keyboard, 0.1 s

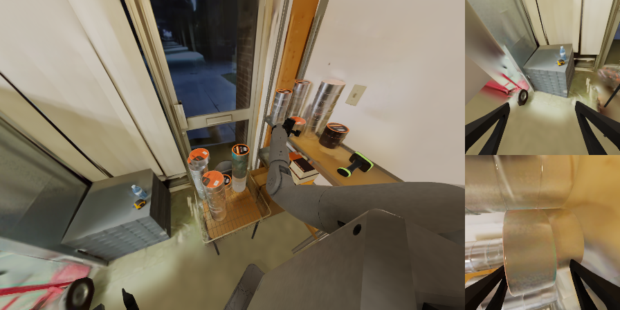R 458 533 887, 74 24 63, -18 97 -15, 81. L -366 564 -30, -72 38 59, 69 28 66, 89. Base. Head -51 43. Camera 601, 0 68 73, 100 1 0

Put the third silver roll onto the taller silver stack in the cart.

R> a2 s3 i2 l2 x11 L> x1
